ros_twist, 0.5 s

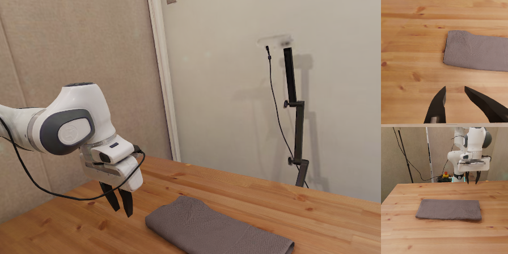R 475 16 125, 14 1 -99, -4 -100 -1, 51. Camera 80 -545 500, 77 59 -27, 57 -81 -12

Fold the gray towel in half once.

twist: {linear: {x: 0.205, y: 0.031, z: -0.069}, angular: {x: 0.00, y: 0.15, z: -0.13}}
gripper: {position: 0.050}
